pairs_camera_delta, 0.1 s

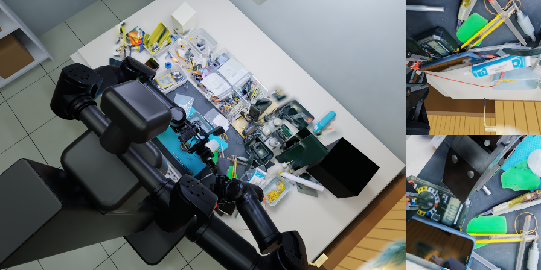R 65 253 1124, 0 29 96, 99 14 -5, 10. L 57 162 1128, 53 81 26, 29 12 -95, 30. Camera 1234, 0 -29 -96

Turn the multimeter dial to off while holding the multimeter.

done
